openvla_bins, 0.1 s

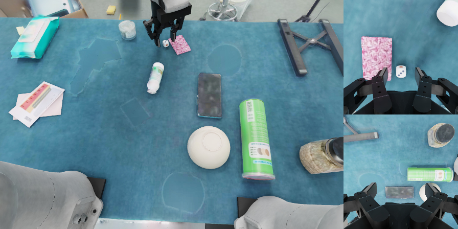R 279 -164 287, 0 42 91, -11 90 -42, 85. L -22 -264 640, 0 43 90, -89 41 -20, 48. Camera 493, 0 -43 -90

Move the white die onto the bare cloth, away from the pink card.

128 128 128 128 128 128 255 128 128 128 128 128 128 105
